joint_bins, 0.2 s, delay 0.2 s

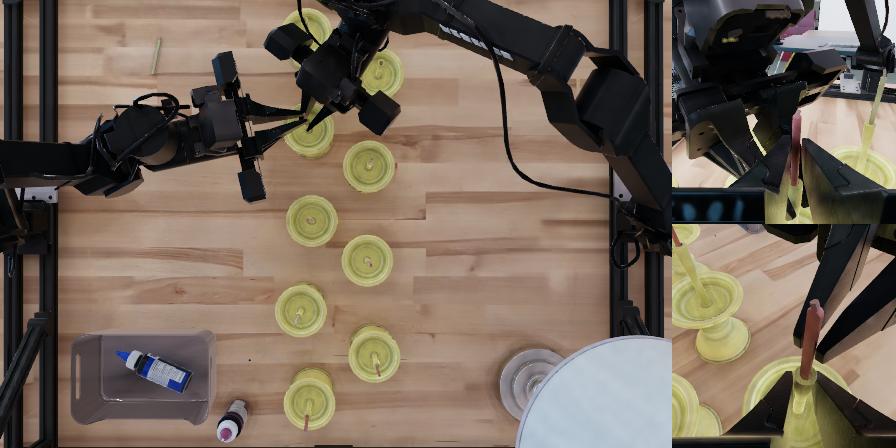R joints -30 140 123 -65 -52 -78, 136 33 111, -64 48 -60, 62 79 -2, 10. L joints 21 100 28 67 7 1, 130 46 149, 22 -97 -10, -97 -22 0, 5. Camera -7 -5 852, 0 0 -100, 0 -100 0

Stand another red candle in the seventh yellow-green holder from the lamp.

128 128 128 128 127 128 79 130 123 126 123 131 128 78
